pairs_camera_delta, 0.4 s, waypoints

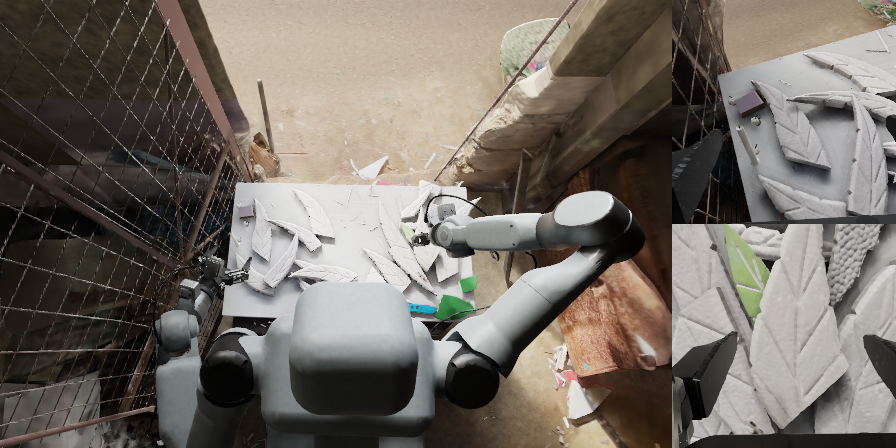R 291 51 1354, -2 12 99, 99 -16 4, 83. L -287 79 1211, 27 -55 79, 95 28 -12, 100. Camera 1389, -1 -31 -95

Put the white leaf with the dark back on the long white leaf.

R: position x=+0 y=+14 z=+44 rotation rx=+0.4 ry=-0.6 rz=-0.7 grip=-1
